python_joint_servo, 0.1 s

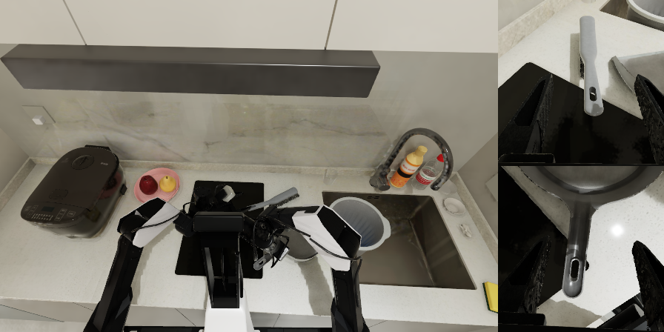R joints 54 106 -75 52 -35 100, 254 -150 143, 24 -27 -93, -71 -71 2, 64. L joints -35 125 -65 -54 -23 19, 432 -40 151, 47 -85 -25, -87 -48 0, 64. Camera -80 -65 989, 63 1 -77, 1 -100 0
right.servo_j([0.948, 1.851, -1.302, 0.905, -0.617, 1.738])
right.gripper.move(0.064)
left.servo_j([-0.604, 2.176, -1.141, -0.940, -0.400, 0.324])
left.gripper.move(0.064)

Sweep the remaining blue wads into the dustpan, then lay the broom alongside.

right.servo_j([0.861, 1.709, -1.163, 0.796, -0.630, 1.555])
right.gripper.move(0.065)
left.servo_j([-0.581, 2.078, -1.138, -0.765, -0.386, 0.357])
left.gripper.move(0.065)
